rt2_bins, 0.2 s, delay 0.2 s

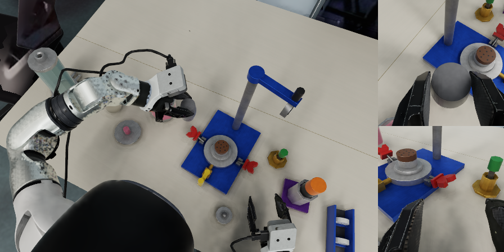R 261 -129 68, 79 59 -17, 60 -80 4, 54. L 341 116 145, 50 -63 -59, -78 -63 1, 35. Camera 92 -37 697, 34 21 -92, 52 -85 0

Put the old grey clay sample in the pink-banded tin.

0 135 144 128 124 134 145 91 130 141 126 128 127 133 168
